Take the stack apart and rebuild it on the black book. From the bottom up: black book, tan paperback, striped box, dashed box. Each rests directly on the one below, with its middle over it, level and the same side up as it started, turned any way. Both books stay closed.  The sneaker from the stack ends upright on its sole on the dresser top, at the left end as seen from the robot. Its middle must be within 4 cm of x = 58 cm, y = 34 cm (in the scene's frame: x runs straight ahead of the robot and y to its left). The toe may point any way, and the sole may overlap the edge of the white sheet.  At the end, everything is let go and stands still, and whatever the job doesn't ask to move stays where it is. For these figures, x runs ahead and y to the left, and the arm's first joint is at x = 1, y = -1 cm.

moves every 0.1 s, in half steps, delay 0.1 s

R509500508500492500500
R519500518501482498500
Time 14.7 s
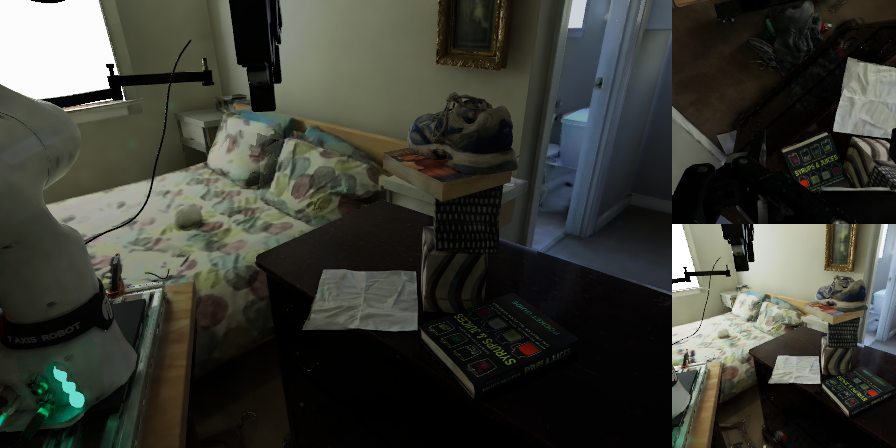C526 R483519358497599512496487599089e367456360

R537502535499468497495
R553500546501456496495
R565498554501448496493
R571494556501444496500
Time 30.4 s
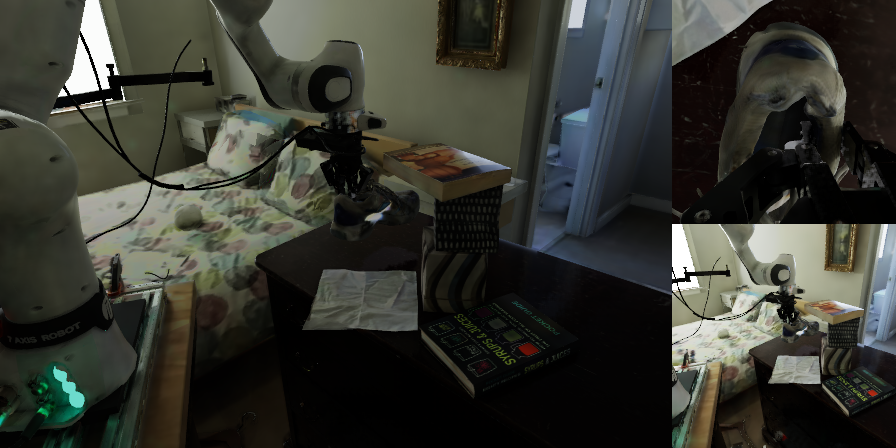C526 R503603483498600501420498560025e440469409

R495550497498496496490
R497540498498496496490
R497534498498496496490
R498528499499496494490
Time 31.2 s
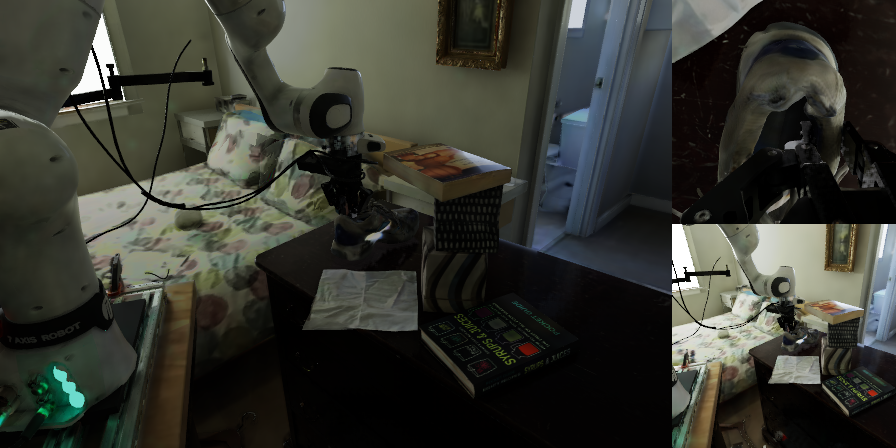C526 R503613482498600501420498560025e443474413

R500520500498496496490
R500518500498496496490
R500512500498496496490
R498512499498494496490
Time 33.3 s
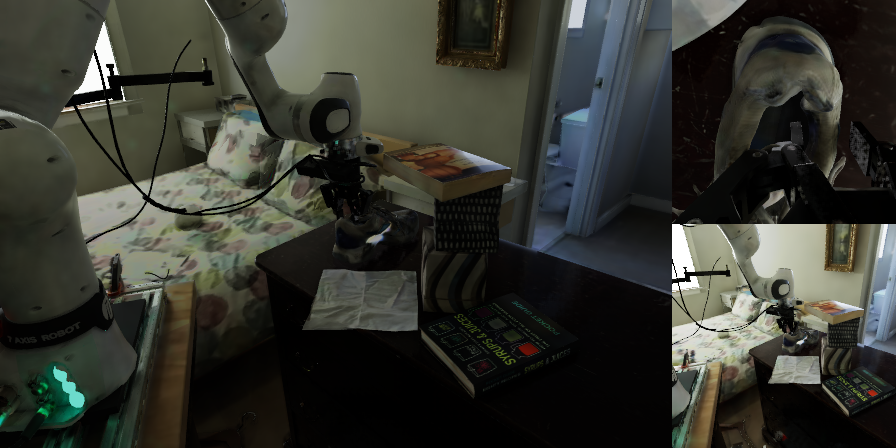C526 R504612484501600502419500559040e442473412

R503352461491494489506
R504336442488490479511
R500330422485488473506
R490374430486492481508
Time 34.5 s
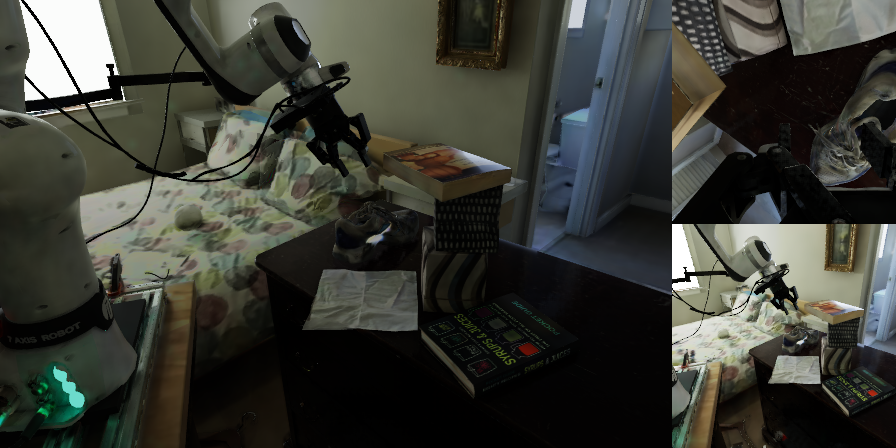C526 R510572462552585489422552535057e421452388

R487440403486482454507
R488438402486484454500
R490436398484484453500
R493434398482486451500
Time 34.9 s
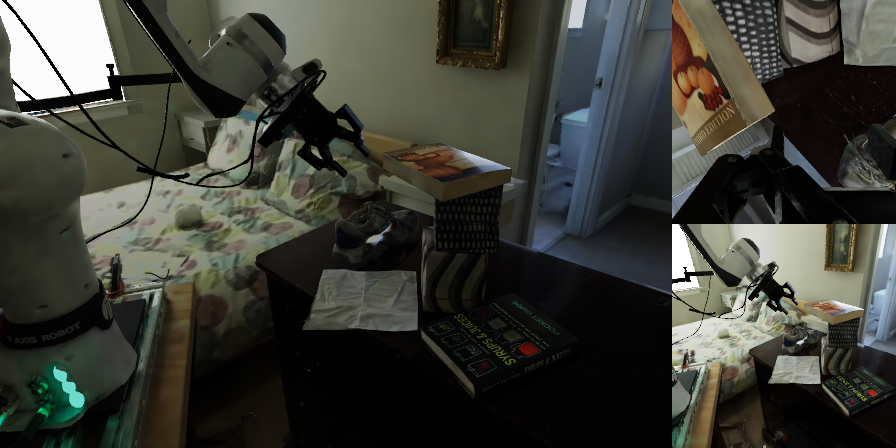C526 R510566452571569491434571522064e414449379

R494432399482486451500
R493430401484486450500
R494430403484486450506
R494430403484486450506
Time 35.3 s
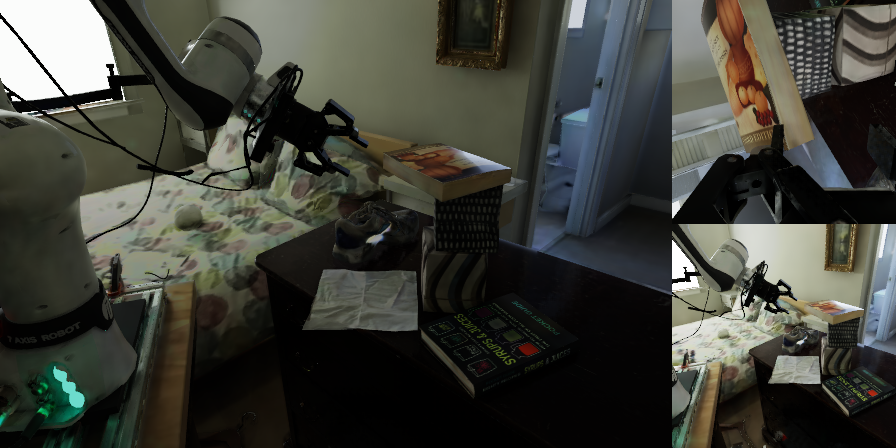C526 R510559441587550494451587509066e408448371

R495438416488488458505
R494444428491492464500
R496456446495496475500
R496464463497500483500
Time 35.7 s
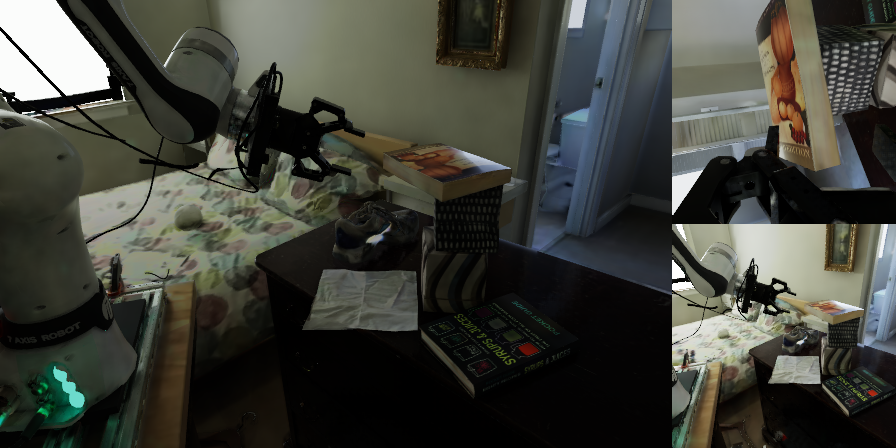C526 R510554432594534498466594501071e403448365

R497472473498502489500
R500474478498504492500
R500478478498504492500
R502478480498504492500
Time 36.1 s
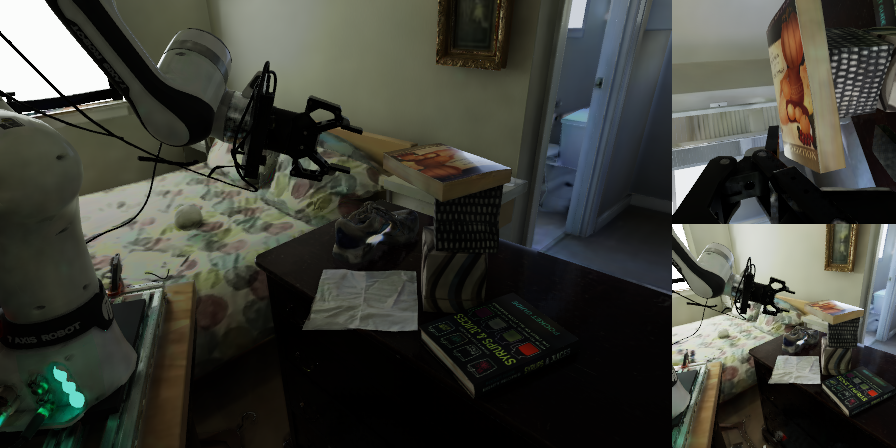C526 R509552431595532499468595501071e401448362

R501484481499504494500
R499488487
R498494492
R499498497
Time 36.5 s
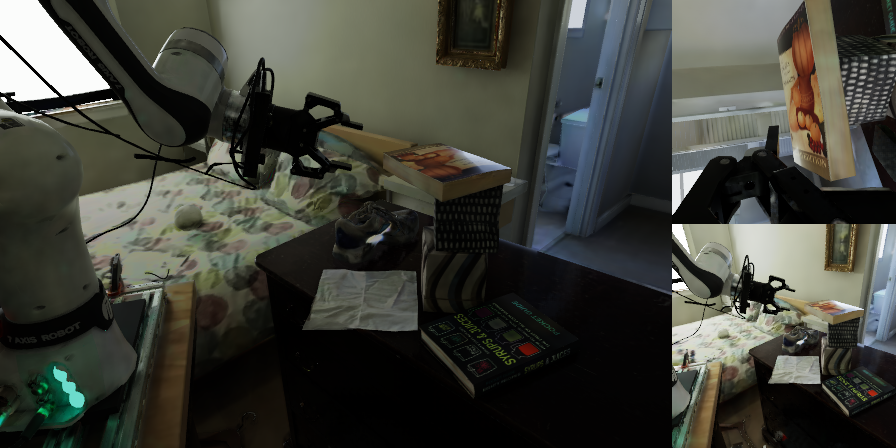C526 R509550429596529497471596501071e400448361

hold
hold
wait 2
R514512500497500493500
R527522499497500486500
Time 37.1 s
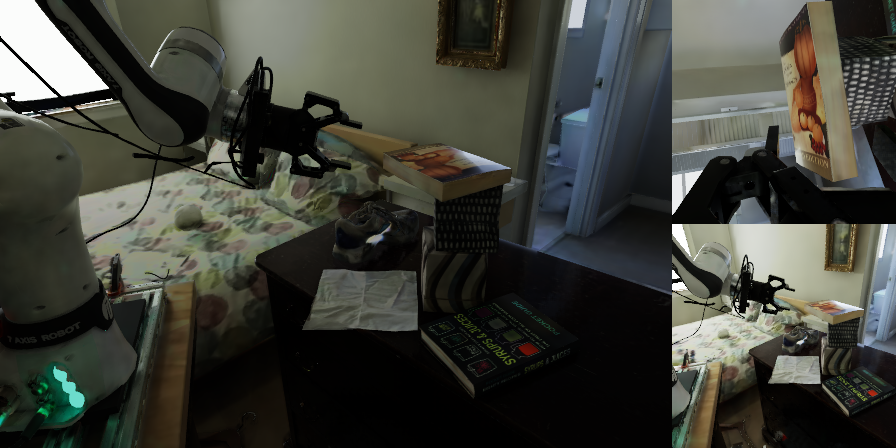C526 R510550428596528497472596501071e401448362

R548544501498500474500
R565564504501500467500
R556566510501498474500
R566572517501498477500
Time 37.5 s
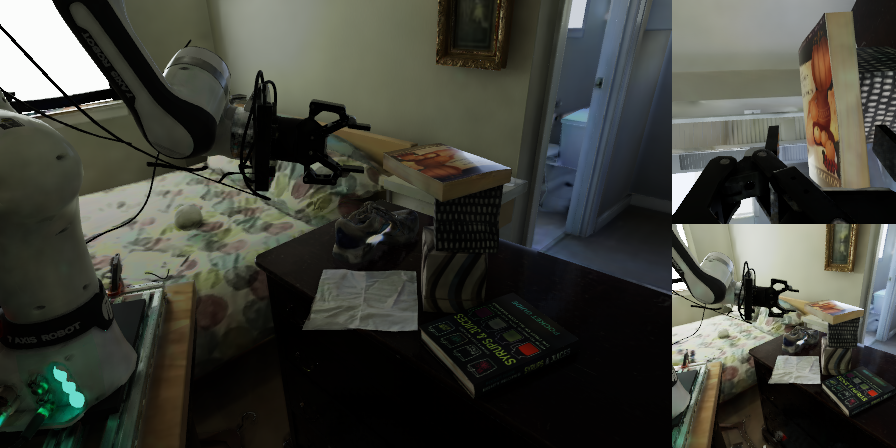C526 R515553425599513496487599499071e408448371

R579570523501498474500
R573556521503498478500
R578552520503498485500
R582542518503498492500
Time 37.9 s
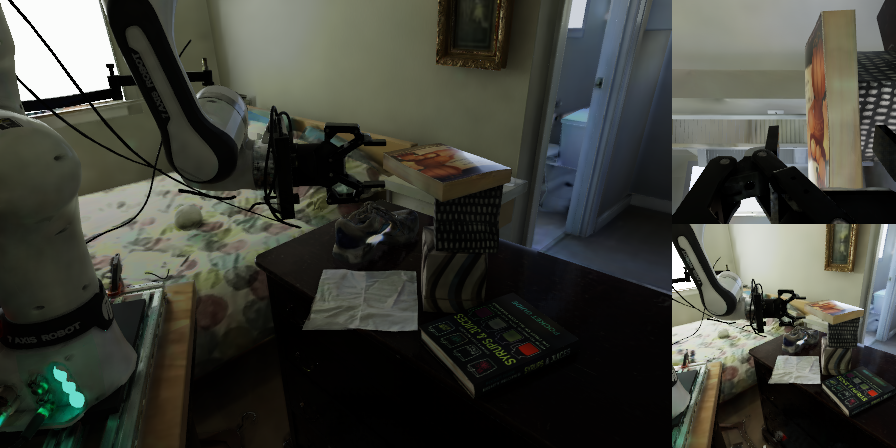C526 R523559426600502496498600498071e419451385

R580528514505498496500
R576520509
R563518507
R553520508
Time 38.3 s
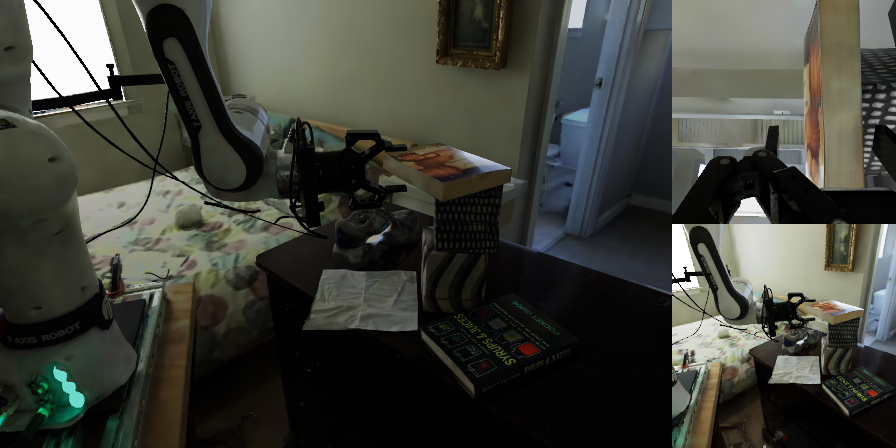C526 R533560427600498496502600498071e426454390

R538522509
R528524509504498505500
R520524509504498505460
R517524507504496505460
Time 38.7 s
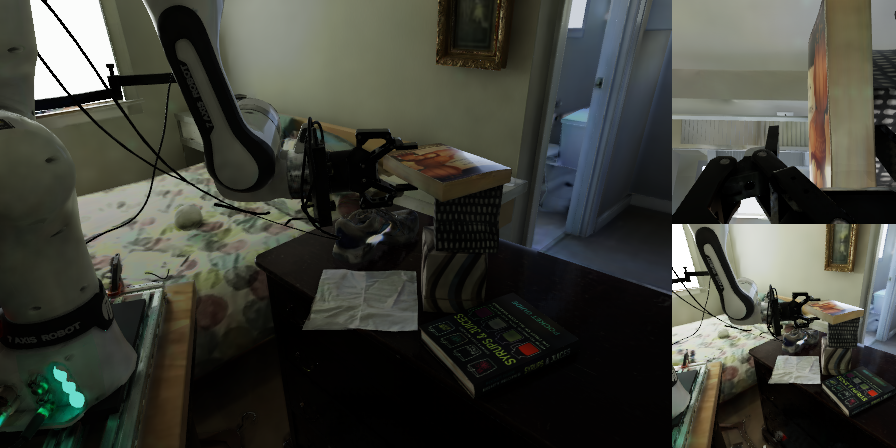C526 R536559427600498496502600498068e428455391

R517524507504496505460
R515522506504498505460
R515516506503498502460
R513508506502498501463
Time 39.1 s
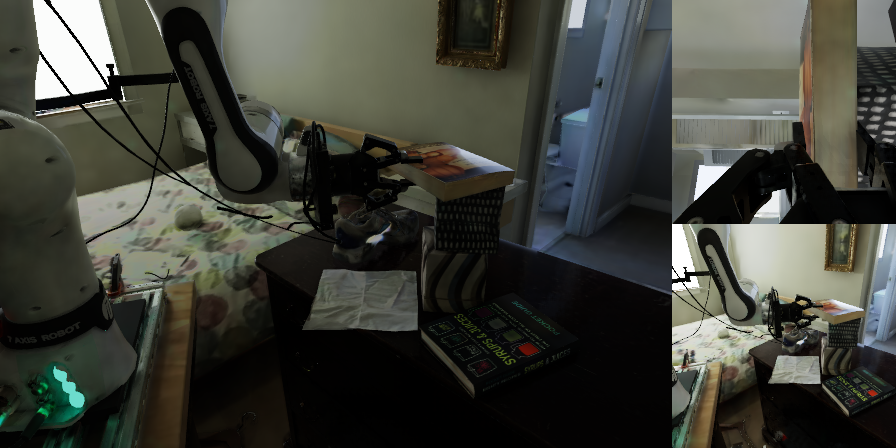C526 R537562427600500496500600499031e429456392

R508504506502498501469
R502504504502500501469
R498488503502500501469
R498472503
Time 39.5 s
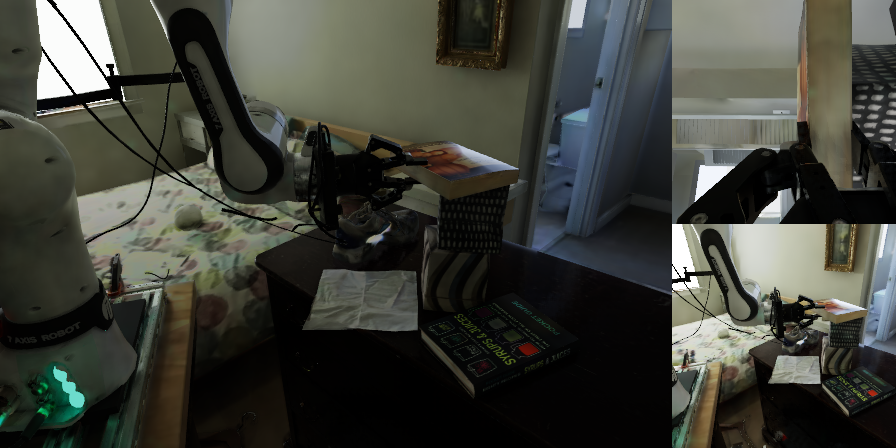C526 R538562427600499497501600500031e429456392

R496458502
R496444499
R493446495
R493450493
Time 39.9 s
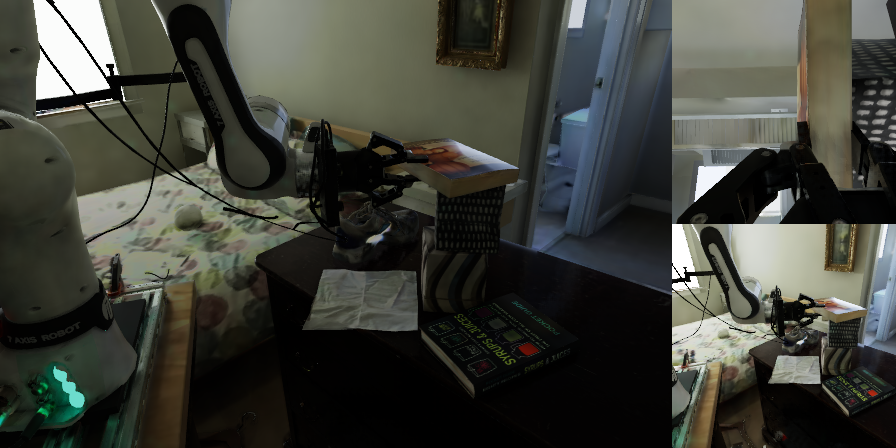C526 R539560429600502497499600502031e428456391

R492456490495502497490
R491462489493502495490
R491464489493502495490
R491464489493502495490
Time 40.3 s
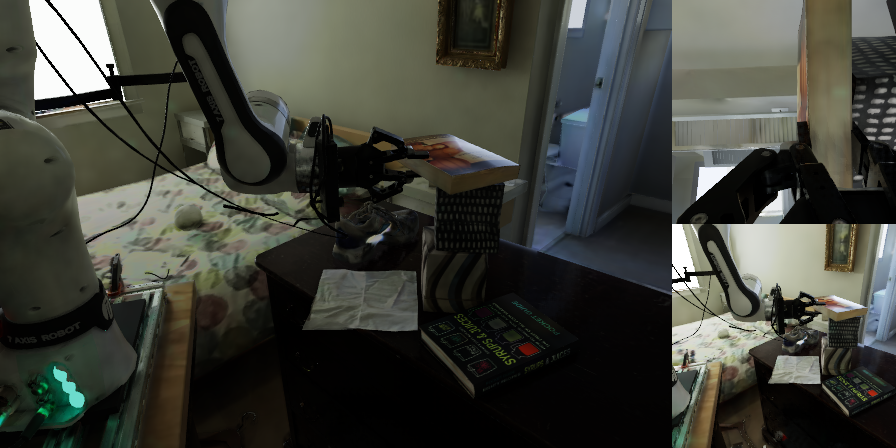C526 R539559429600502497498600502031e427455390

R491466489495502497490
R489474488
R490484490
R493494493
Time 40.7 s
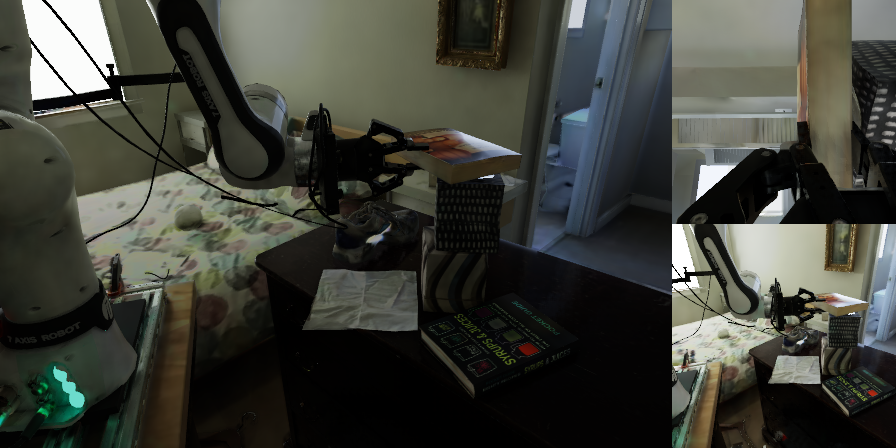C526 R538555428600500497500600500031e425453387

R495502497
R500504500
R502506501
R503504502
